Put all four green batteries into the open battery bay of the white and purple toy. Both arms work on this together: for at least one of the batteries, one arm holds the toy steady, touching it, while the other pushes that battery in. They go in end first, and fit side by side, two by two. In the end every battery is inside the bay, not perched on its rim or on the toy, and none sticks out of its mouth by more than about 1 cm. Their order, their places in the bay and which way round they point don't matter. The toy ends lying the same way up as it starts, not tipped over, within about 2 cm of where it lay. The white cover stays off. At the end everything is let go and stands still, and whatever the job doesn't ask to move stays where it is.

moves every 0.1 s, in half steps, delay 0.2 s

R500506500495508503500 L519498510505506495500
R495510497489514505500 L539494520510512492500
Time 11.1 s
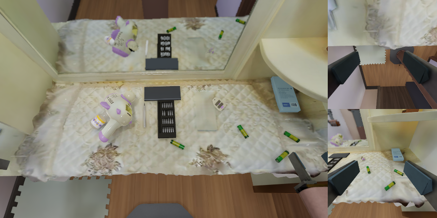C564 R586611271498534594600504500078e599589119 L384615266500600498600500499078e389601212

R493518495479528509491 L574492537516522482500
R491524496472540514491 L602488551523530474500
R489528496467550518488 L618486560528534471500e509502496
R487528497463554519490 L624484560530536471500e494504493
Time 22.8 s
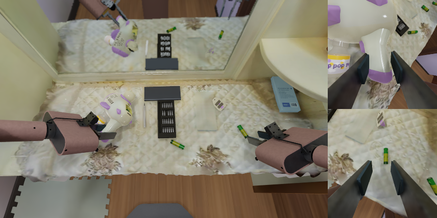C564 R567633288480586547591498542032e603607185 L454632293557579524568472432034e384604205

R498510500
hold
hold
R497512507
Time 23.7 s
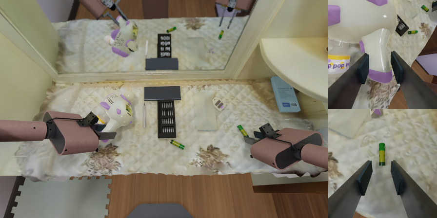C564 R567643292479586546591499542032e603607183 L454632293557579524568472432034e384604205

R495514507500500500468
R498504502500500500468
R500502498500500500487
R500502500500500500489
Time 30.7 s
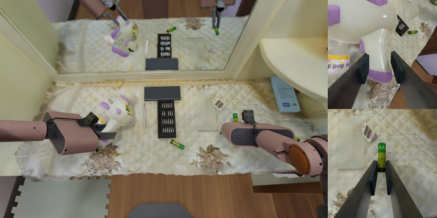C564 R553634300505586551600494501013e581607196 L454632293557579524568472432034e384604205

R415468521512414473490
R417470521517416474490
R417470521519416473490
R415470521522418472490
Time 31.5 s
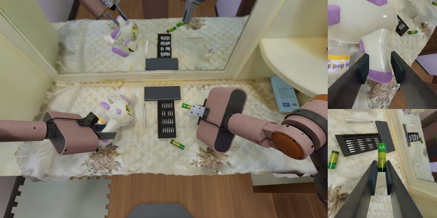C564 R517620308469577556523449583013e595599218 L454632293557579524568472432034e384604205

R415468521541426474490
R410478518539430475490
R404488518538434477490
R412518508522462487490
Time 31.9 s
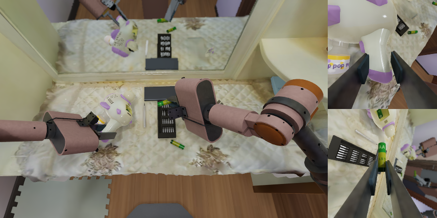C564 R499614312452569555466428561013e598592228 L454632293557579524568472432034e384604205

R420540500507488496490
R438536489
R455524483
R477510491
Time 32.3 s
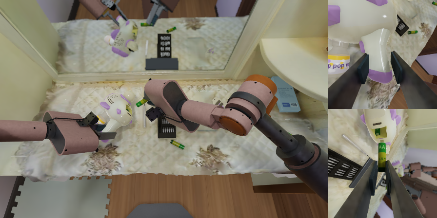C564 R483617314445565552448424540013e592588235 L454632293557579524568472432034e384604205

R493502497
hold
hold
hold
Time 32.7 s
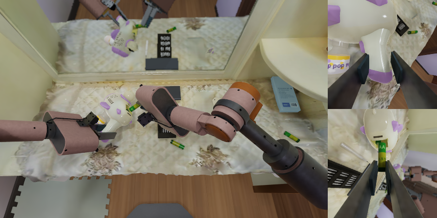C564 R478620312445565552448425539013e589589235 L454632293557579524568472432034e384604205

R491504506
R485508514
R477512509
R474514502
R471514498
R469516501
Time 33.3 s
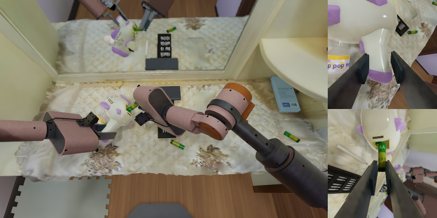C564 R475623314445566551448425540013e586589235 L454632293557579524568472432034e384604205

R473514498
R476510495
R487506497
R495502497
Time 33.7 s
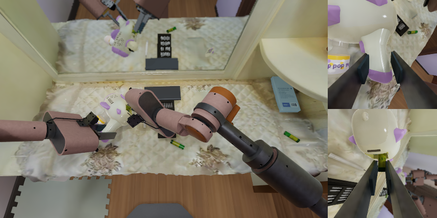C564 R470625313445566551448425540013e581589235 L454632293557579524568472432034e384604205

hold
hold
hold
R500500502500500500514
R500500500500500500510
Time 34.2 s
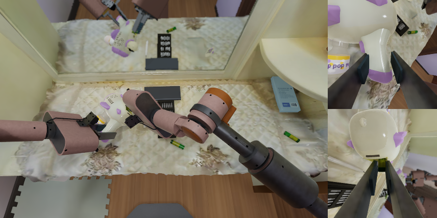C564 R469626313445566551448425540013e580589235 L454632293557579524568472432034e384604205

hold
hold
hold
hold
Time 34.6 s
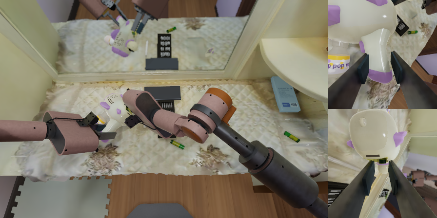C564 R469626313445566551448425540023e580589235 L454632293557579524568472432033e384604205

hold
R516492509
R534484515
R571472515496508501500
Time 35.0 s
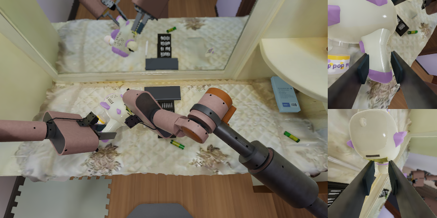C564 R469626313445566551448425540023e581589235 L454632293557579524568472432034e384604205

R599458513493514504500
R606474505477542509500
R601496494464568514500
R591508486460574513500
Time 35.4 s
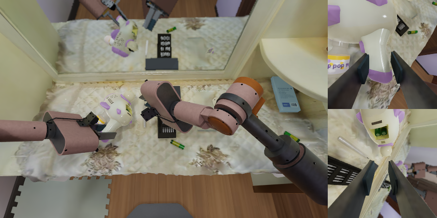C564 R484619316449567553454426549023e589589234 L454632293557579524568472432034e384604205

R584508483460576515500
R585508485462578515500
R584510483464578514500
R586510483469580515500
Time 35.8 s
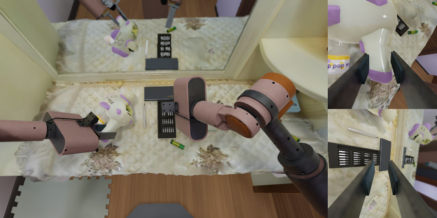C564 R504621314471579554501444583023e586593229 L454632293557579524568472432033e384604205

R586508483472582514500
R586510483478584511500
R587510485484586510500
R586510483489586507500
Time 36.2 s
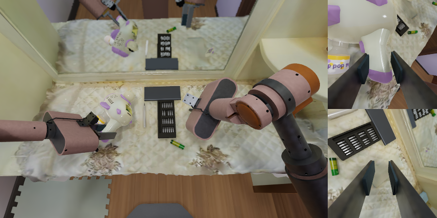C564 R522623310493588546556465575023e580595226 L454632293557579524568472432033e384604205

R586510483491586504500
R582510483496586501500
R582512483500588500500
R576514483504586499500
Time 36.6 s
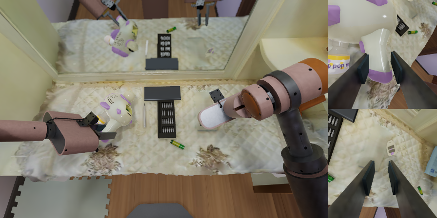C564 R540625307516591537593473526023e574596223 L454632293557579524568472432033e384604205

R574514483507586496500e492494508
R568514485515586493500e494494510
R565512487518584490500
R559514489524582486505
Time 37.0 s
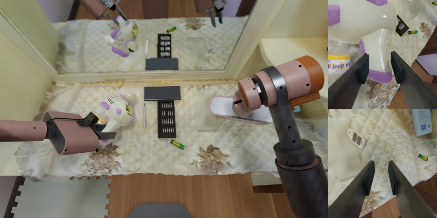C564 R556628303537590523589473462023e569595223 L454632293557579524568472432033e384604205

R553514488525582484505
R549516489527580482505e484484518
R547514489528578479500e488480527
R555516490528574477500
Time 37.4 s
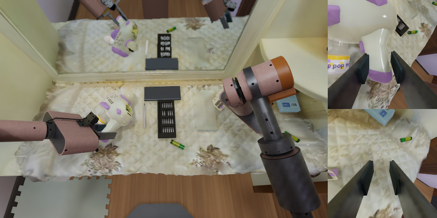C564 R568631301556582510545480413029e565594224 L454632293557579524568472432033e384604205

R561518488528574479500
R582524483517548486500
R600530481505520495500
R585528487503508497500e565522487
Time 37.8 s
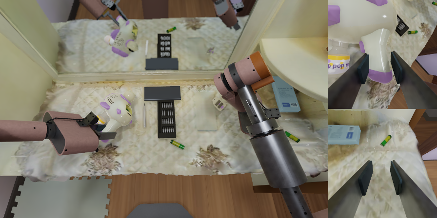C564 R581635298568573492491497400030e564590229 L454632293557579524568472432033e384604205

R559528489e553516490
R528516496
R508506498
hold
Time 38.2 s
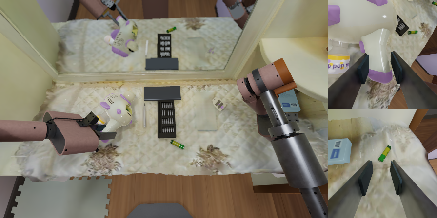C564 R595640296569571489485500401030e573593228 L454632293557579524568472432033e384604205

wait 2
R510510498500500500508
R521520493500502500508
R528526490498502500505
R535528490
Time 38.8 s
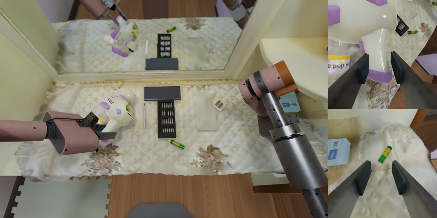C564 R597641296569572490485500401037e575594227 L454632293557579524568472432033e384604205

R531524493
R527520494
R514510497500500500460
R505504497500500500460
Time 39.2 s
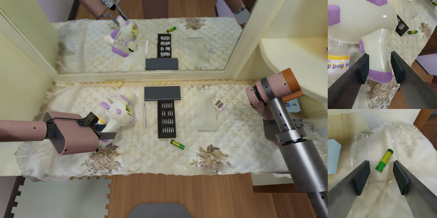C564 R603646295569572489485500401040e578595225 L454632293557579524568472432033e384604205

R500500500500500500480
R500500500500500500487
R500500500500500500487
R500500500500500500487
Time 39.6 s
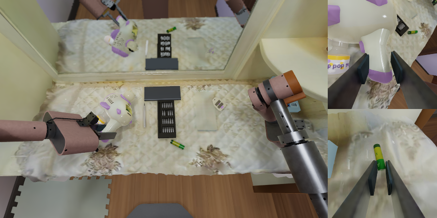C564 R604647295569571489484500401014e579596224 L454632293557579524568472432033e384604205

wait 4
R500500500500500500515
R500500500500500500515
R500500500500500500507
hold
hold
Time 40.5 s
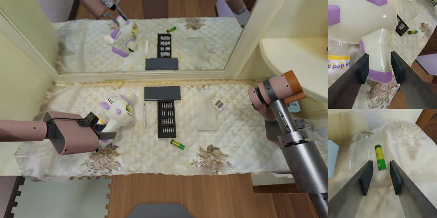C564 R604647295569571490485500401029e579596224 L454632293557579524568472432033e384604205

hold
R504498501500486500500
R506496501500474500500
R510500498500472500500
R510504500502472500500
R506504499502484500472
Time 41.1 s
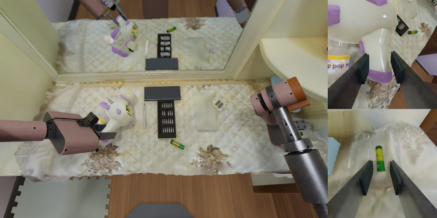C564 R605647295570572497496499400029e582598220 L454632293557579524568472432033e384604205

R502502498500496500472
R500500498500500500488
R500500498500500500489
R500498500500500500489
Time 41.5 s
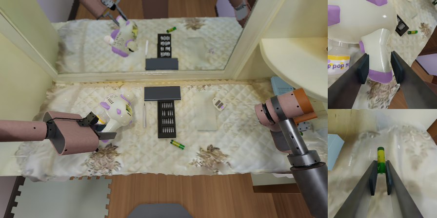C564 R606647294570572504506499400013e585601215 L454632293557579524568472432033e384604205

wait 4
R488486501
R473472500
R449454501497492503490
R431442501493482504490
R420454510484458510490
R420470516473434516490
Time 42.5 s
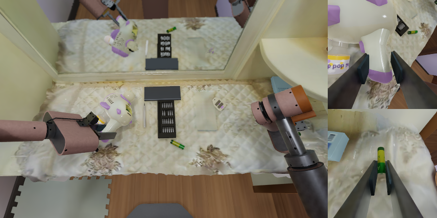C564 R599641293569573504510496401013e583600216 L454632293557579524568472432033e384604205

R422478518471428517490
R426480517471428517490
R426482517471426517490
R426482519473426516490
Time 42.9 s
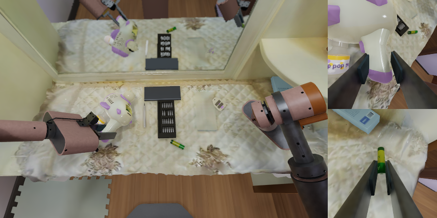C564 R582635296555582518555480419013e583600217 L454632293557579524568472432033e384604205

R424480519476424514490
R424478519480422511490
R424480517486420509490e507492515
R424480519490420510490e507492513
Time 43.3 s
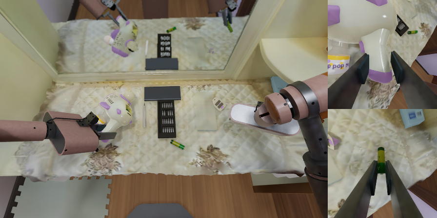C564 R566632299533591525591476467013e586598220 L454632293557579524568472432033e384604205

R422480518496420509490
R424478517500420508490
R424480517504420507490
R426480519508420506490
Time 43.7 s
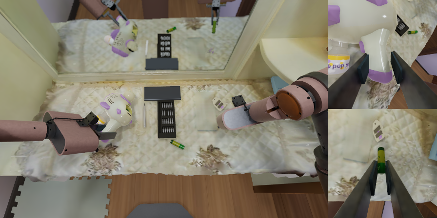C564 R549628303509594532594482528013e589596223 L454632293557579524568472432033e384604205

R426482517513420505490
R426482517517420504490
R426482517521422503490
R426480517525424503490
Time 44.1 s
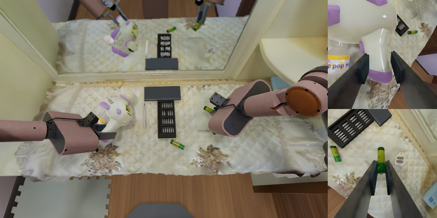C564 R533623306483592537561480577013e594594226 L454632293557579524568472432033e384604205

R426482517531426501490
R426482517535428502490
R425482515540430503490
R426482517542432503490
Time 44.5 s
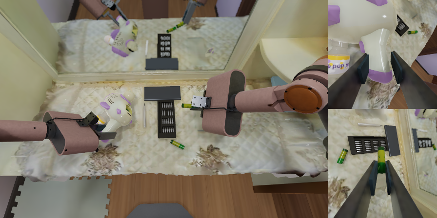C564 R517619309460583539510462592013e598592228 L454632293557579524568472432033e384604205

R428484516544434502490
R428482516544434504490
R423496511540440503490
R414506511536446504490
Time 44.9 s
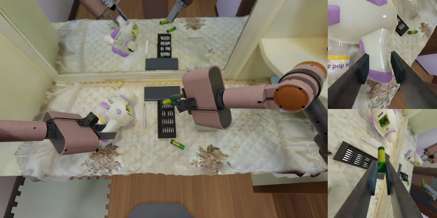C564 R501615313438569537467434567013e600590230 L454632293557579524568472432033e384604205

R416526500517470504490
R427540496503494503490
R444534488
R460520486
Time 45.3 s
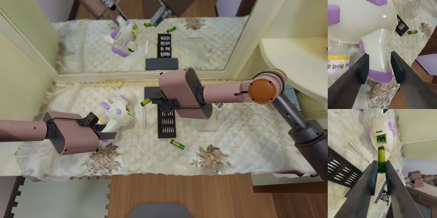C564 R485617315426560530452422540013e595589234 L454632293557579524568472432033e384604205

R480510492
R493504497
hold
hold
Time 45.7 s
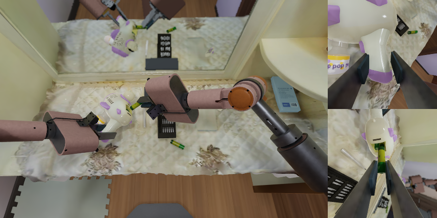C564 R478620313426560530452421539013e589590233 L454632293557579524568472432033e384604205

hold
R498510498
R495520497
R495516495
R497508497
R493506497
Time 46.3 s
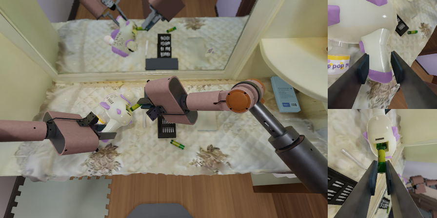C564 R478622313426560530452421539013e589590233 L454632293557579524568472432033e384604205

R493506495
R495504497
hold
hold
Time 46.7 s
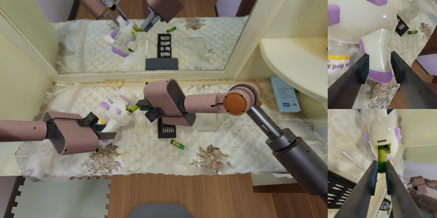C564 R477623313426560530452421539013e588591232 L454632293557579524568472432033e384604205

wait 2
R498500498
R496502499
R489506496
R484508491
R481512488
R481516488
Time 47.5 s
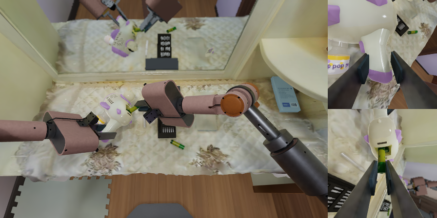C564 R475624312426560530452421539013e587591232 L454632293557579524568472432033e384604205

R481514490
R482510492
R488504494
R497502497
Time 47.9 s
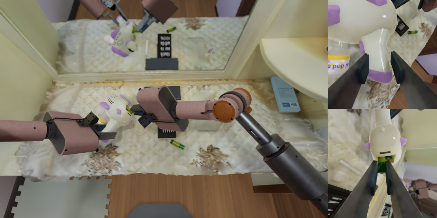C564 R472627310426560530452421539013e585592231 L454632293557579524568472432033e384604205

hold
hold
hold
R500500500498500498514
R500500500498500500510
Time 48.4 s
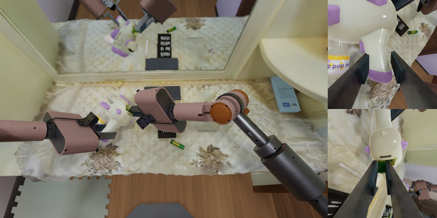C564 R471627309426560530452421539013e584592230 L454632293557579524568472432033e384604205

hold
hold
hold
hold
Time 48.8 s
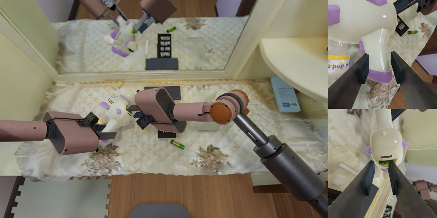C564 R471628309426560530452422540023e584592230 L454632293557579524568472432033e384604205

hold
R516492509
R534484515
R568470511496508499500
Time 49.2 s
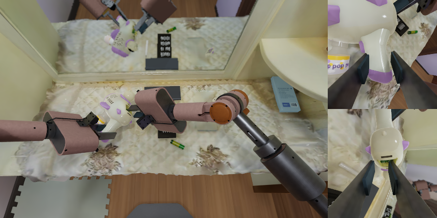C564 R471628309426560530452422540023e585592230 L454632293557579524568472432033e384604205

R594458506490514500500
R589476486470538503500
R574504465450562505500
R558516450448564504505
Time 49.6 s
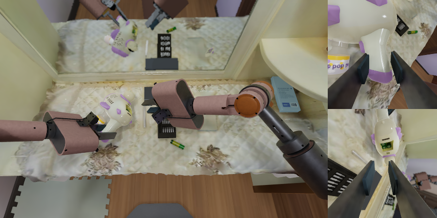C564 R485622311429562532458425552023e593592229 L454632293557579524568472432033e384604205

R555514451446566504505
R553514453446566504505
R551514452446566504500
R554516449444566506500
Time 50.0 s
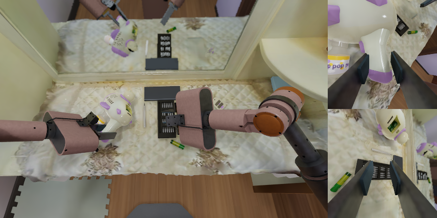C564 R498625301443575535497455589029e595597221 L454632293557579524568472432033e384604205

R557518444444566506500
R566528436464544502500
R570536429482522502500
R539546456490510500500
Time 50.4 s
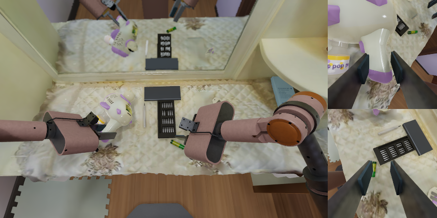C564 R509629290455585527542493590030e591601214 L454632293557579524568472432033e384604205

R504546491
R492526502
R496508499
hold
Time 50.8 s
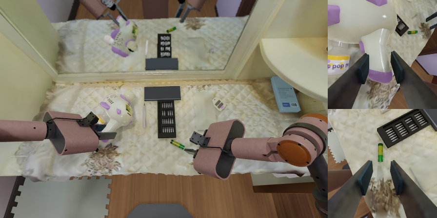C564 R516637283457587525549499587030e595604206 L454632293557579524568472432033e384604205

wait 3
R494514501
R486528501502498500500
R480538502
R478544503
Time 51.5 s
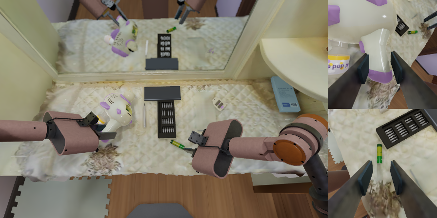C564 R514638284457587525548498588030e594604206 L454632293557579524568472432033e384604205

R480538504
R485530505
R493516504498500500470
R498504500498500500470
